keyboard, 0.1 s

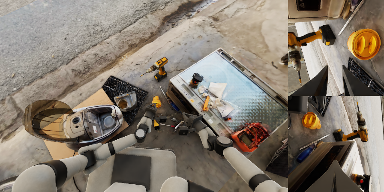R 178 703 181, -49 46 74, 3 -84 54, 0. L 12 820 277, 32 46 83, -18 89 -43, 21. Camera 956, -6 92 39, 100 7 0

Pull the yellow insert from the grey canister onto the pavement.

L> d1
